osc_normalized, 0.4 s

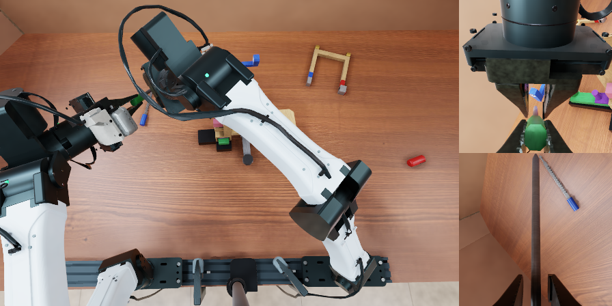R 378 174 274, 42 50 -76, -66 -40 -63, 20. L 317 205 319, 69 -66 -30, -66 -40 -63, 14. Camera 62 30 787, 31 0 -95, -1 -100 0

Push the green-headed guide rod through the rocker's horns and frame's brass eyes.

[0.003, 0.003, 0.004, 0.000, 0.000, 0.000, 0.56, -0.003, 0.001, -0.003, 0.002, 0.003, 0.002, 0.96]
